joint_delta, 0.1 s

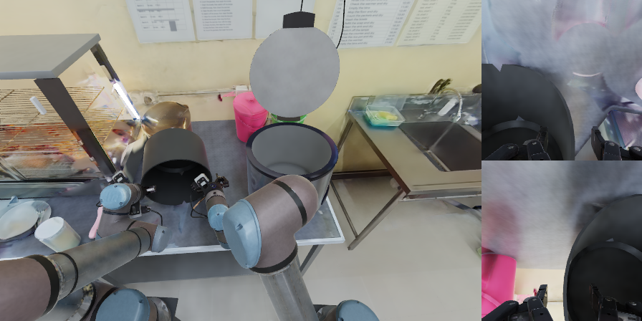R joints 128 -51 115 -220 -109 9, 535 158 149, 89 27 -37, -29 96 0, 54. L joints 79 -98 149 -177 -72 -22, 449 441 147, 61 19 -77, -30 96 0, 55. Camera -85 -9 916, 69 3 -72, 4 -100 0

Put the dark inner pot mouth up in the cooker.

R499504492505502498501 L504506494497498503499
